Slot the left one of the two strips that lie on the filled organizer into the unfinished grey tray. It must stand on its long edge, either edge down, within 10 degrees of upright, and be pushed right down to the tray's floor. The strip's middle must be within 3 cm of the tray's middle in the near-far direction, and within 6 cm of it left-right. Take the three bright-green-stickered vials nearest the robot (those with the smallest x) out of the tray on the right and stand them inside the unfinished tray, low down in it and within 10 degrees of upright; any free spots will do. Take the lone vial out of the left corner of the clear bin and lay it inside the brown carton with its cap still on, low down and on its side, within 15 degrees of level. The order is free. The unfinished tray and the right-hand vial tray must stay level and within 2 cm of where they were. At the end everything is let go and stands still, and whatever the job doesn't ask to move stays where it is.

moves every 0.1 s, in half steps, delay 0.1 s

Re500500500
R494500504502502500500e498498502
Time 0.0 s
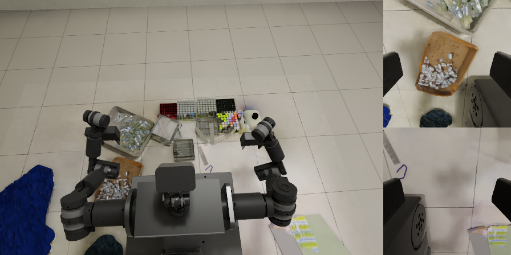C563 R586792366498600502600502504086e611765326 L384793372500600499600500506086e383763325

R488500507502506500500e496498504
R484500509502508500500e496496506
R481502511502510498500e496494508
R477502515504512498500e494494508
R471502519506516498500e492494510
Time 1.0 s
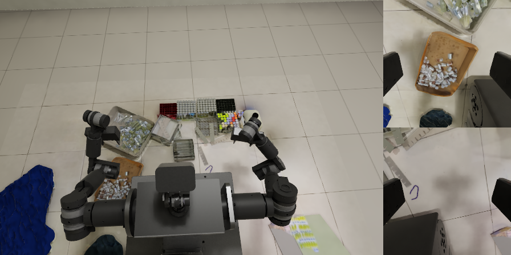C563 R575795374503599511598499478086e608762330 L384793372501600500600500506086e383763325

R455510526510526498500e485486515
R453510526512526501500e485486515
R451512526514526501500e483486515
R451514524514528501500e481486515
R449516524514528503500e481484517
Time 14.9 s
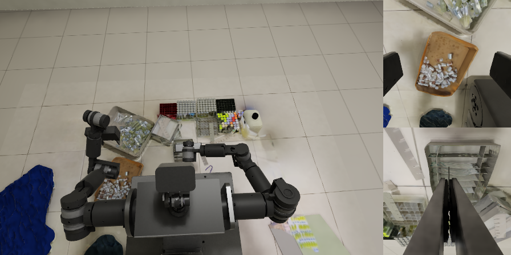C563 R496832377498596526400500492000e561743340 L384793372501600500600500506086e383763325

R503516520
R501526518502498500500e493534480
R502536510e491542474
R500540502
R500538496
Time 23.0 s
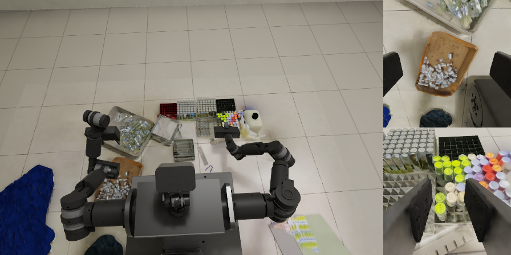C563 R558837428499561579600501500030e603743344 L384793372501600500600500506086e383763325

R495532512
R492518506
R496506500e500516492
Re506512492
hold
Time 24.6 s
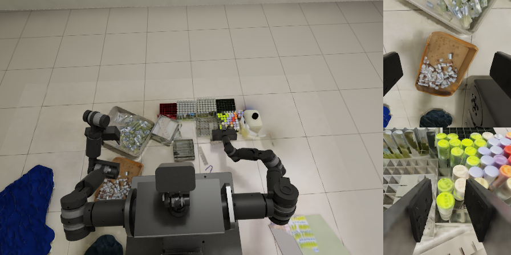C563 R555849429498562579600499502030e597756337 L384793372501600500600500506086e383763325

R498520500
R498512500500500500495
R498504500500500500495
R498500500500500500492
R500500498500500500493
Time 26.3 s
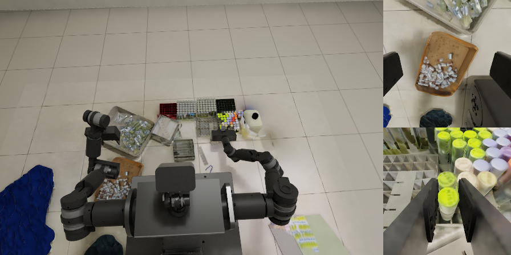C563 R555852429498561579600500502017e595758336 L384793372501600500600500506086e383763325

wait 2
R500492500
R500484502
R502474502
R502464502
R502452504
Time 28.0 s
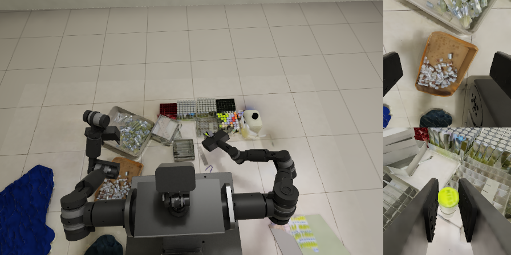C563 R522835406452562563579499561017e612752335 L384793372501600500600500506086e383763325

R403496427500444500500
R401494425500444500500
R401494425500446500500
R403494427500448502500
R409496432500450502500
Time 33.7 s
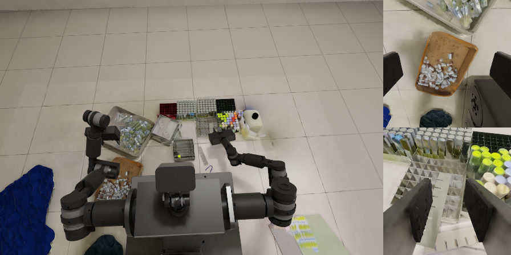C563 R547840422486561578598499519030e608764327 L384793372501600500600500506086e383763325

R534528544498524500500
R503532526498510500500
R491530516
R494516506
R496504500
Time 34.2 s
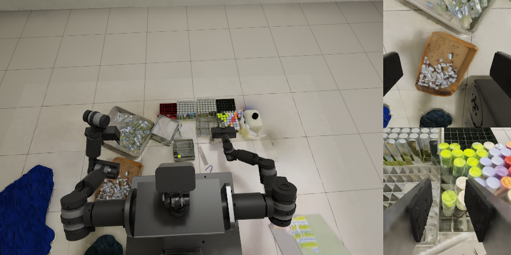C563 R554846432499562579600499502030e597765329 L384793372501600500600500506086e383763325

hold
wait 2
R496506500
R492512498
R492518498
R496520498
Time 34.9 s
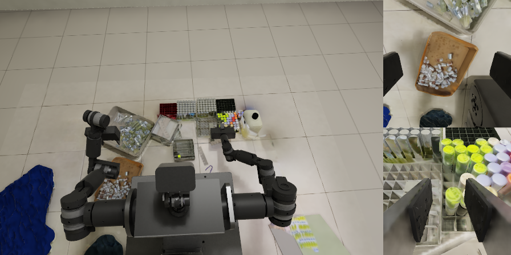C563 R553848431499562579600499502030e595766329 L384793372501600500600500506086e383763325

R494512502
R490504506
R490502510
R492502510
R494500504500498502509
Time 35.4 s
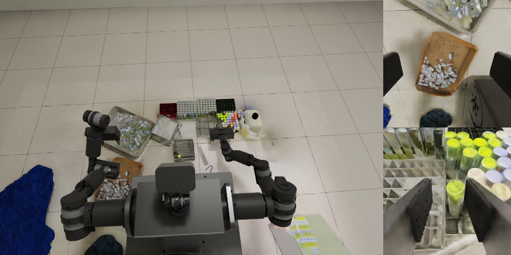C563 R551851432499562579600499502030e591767329 L384793372501600500600500506086e383763325

R498500500500498500509
hold
hold
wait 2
R502502502
R502504504
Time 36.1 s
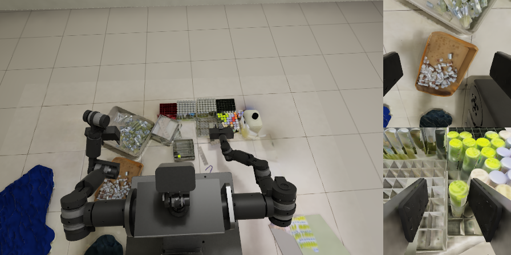C563 R551851433498562579600499503038e590767329 L384793372501600500600500506086e383763325

R502504504
R500506506
R502504504500500500495
R504500500500500502495
R510500500500500500492
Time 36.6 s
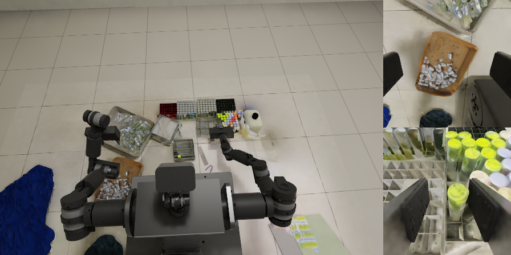C563 R551852434498562579600499503036e589767329 L384793372501600500600500506086e383763325

R514500501500500500492
R512500501500500500492
R512502501500500500492
R506502500500500500492
R502500500500500500492
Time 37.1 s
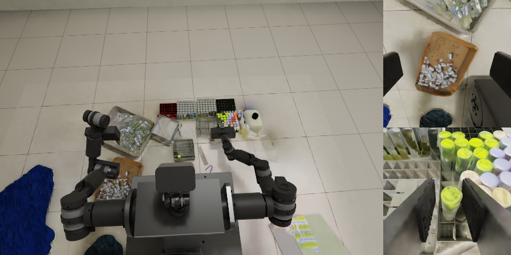C563 R554852434498562579600499503022e591767329 L384793372501600500600500506086e383763325

R502500500500500500492
R502500500500500500494
R500502500500500500495
hold
hold
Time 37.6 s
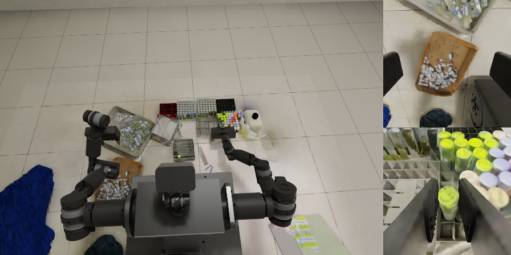C563 R554852434498562579600499504017e592767329 L384793372501600500600500506086e383763325

R500500500500500500506
hold
R500492500
R500484500
R500476500
R500466502
R502456502
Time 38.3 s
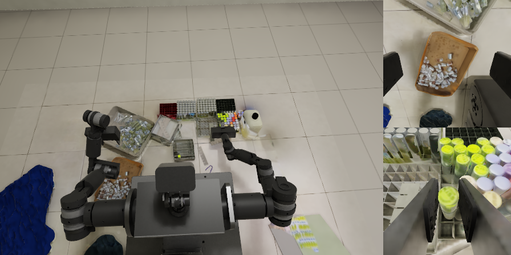C563 R553848433498562579600499504017e595765330 L384793372501600500600500506086e383763325

R502450502
R488450491500492500500
R475450477500484500500
R446470451502466500500
R421490432502450500500
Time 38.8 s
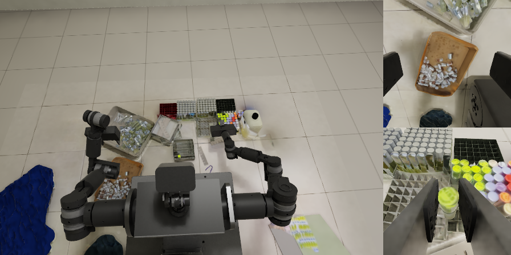C563 R548836430489562578599499514017e605761331 L384793372501600500600500506086e383763325

R414498422500446500500e544482496
R414496422500446500500e534478504
R414494422500444500500
R412494422500444500500
R412494422500444500500
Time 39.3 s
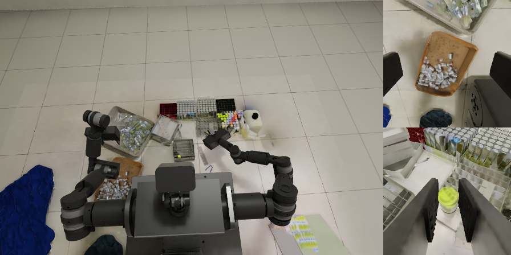C563 R524835409452562563580500561017e614757331 L384793372501600500600500506086e383763325

R412494422500446500500
R414494422500446500500
R410494420500444500500
R415496426500448500500
R417496426500450500500
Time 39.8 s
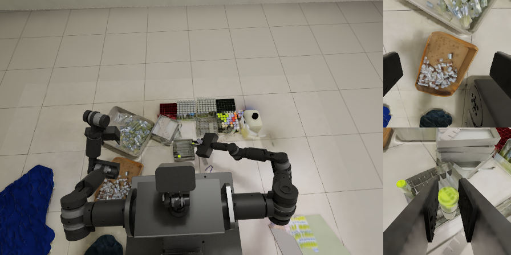C563 R501833387427562530539500592017e610754334 L384793372501600500600500506086e383763325

R433504445500468500500
R448514462500484500500
R463518476500492500500
R473518485
R486510493
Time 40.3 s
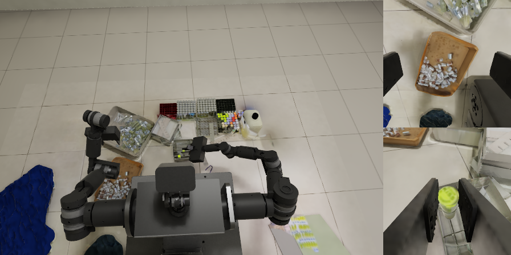C563 R486836376423562514518500598017e599756337 L384793372501600500600500506086e383763325

R496502498
hold
hold
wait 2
R498510498498500502500
R498520496494500502500
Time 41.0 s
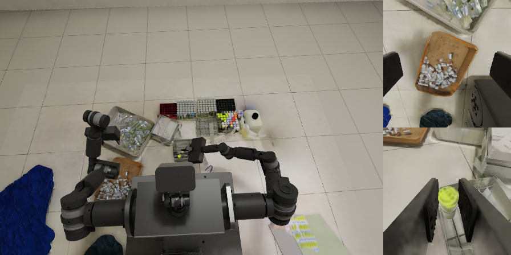C563 R485837376423562514518500598017e598758336 L384793372501600500600500506086e383763325

R498524492
R498524494
R498520492
R498516490
R498516494
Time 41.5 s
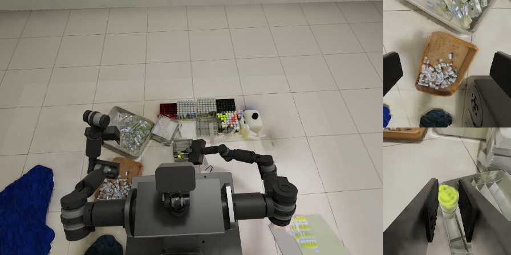C563 R485843374422562512518502598017e595762333 L384793372501600500600500506086e383763325

R500518498
R500526500
R500534502
R498526500
R496518498
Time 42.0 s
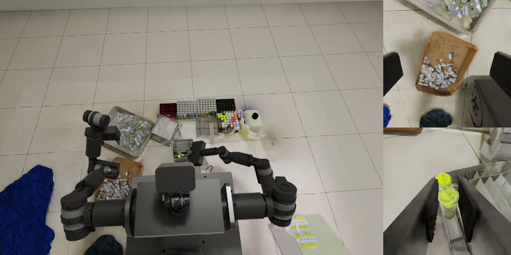C563 R485850374423562512518502598017e592766330 L384793372501600500600500506086e383763325

R498508498
hold
hold
hold
R500500500500500500514
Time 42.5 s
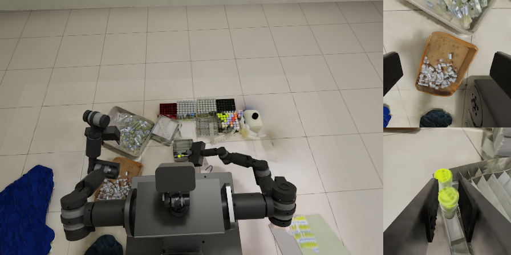C563 R485851374422562512518503598017e590767328 L384793372501600500600500506086e383763325

R500500500500500500513
hold
hold
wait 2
R500486500
R500474500
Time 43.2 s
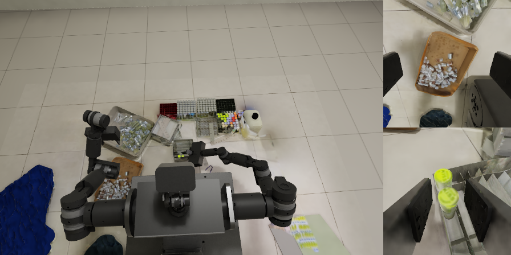C563 R485851374422562512518503598030e591766329 L384793372501600500600500506086e383763325

R502450502
R502430502
R504442504
R504462504
R502482504
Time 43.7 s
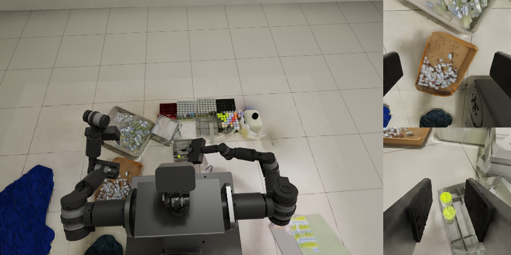C563 R485837374422562512518503598030e597758336 L384793372501600500600500506086e383763325

R500494502
R500500502
hold
R506504508498504500500e502502498
R523516529496514496500e504498500
R543528556494528492500e506492504
